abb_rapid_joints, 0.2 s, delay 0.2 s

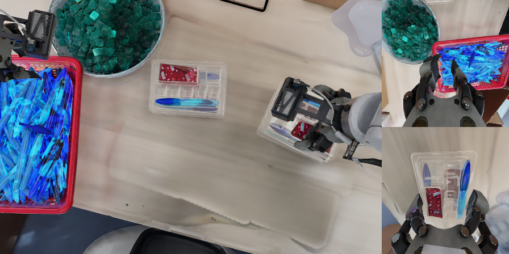R joints -20 -45 3 -85 -33 -33 48, 433 -158 77, 7 34 -94, 98 -19 1, 106. L joints 13 -16 1 -89 46 -57 -18, 385 346 162, 6 -43 -90, -99 -15 0, 24. Camera 232 22 926, 15 4 -99, 26 -97 0
T_ROB_R: MoveAbsJ [-19.8,-44.5,2.8,-85.0,-33.1,-33.0,48.4], vmax, fine, tool0;
T_ROB_R: g_MoveTo 105.6;
T_ROB_L: MoveAbsJ [13.2,-16.5,0.8,-89.4,45.9,-57.2,-18.4], vmax, fine, tool0;
T_ROB_L: g_MoveTo 24.4;

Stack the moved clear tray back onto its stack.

T_ROB_R: MoveAbsJ [-17.7,-46.5,3.3,-86.5,-30.5,-33.1,52.4], vmax, fine, tool0;
T_ROB_R: g_MoveTo 102.7;
T_ROB_L: g_MoveTo 23.8;
